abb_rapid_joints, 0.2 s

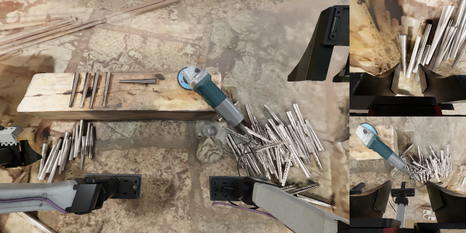R joints -12 85 110 -87 -4 -10, 273 -279 457, 47 -2 -88, -2 -100 1, 87. L joints 79 133 84 -39 18 76, 94 624 69, 31 -3 -95, 5 -100 5, 45. Camera 113 4 703, 27 1 -96, 2 -100 0
T_ROB_R: MoveAbsJ [-11.9,85.4,110.3,-87.4,-4.3,-9.8], vmax, fine, tool0;
T_ROB_R: g_MoveTo 87.0;
T_ROB_L: MoveAbsJ [79.5,133.1,83.9,-39.4,18.3,76.1], vmax, fine, tool0;
T_ROB_L: g_MoveTo 45.0;

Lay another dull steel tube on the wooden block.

T_ROB_L: MoveAbsJ [79.4,135.2,84.5,-35.2,19.3,76.6], vmax, fine, tool0;
T_ROB_L: g_MoveTo 45.7;
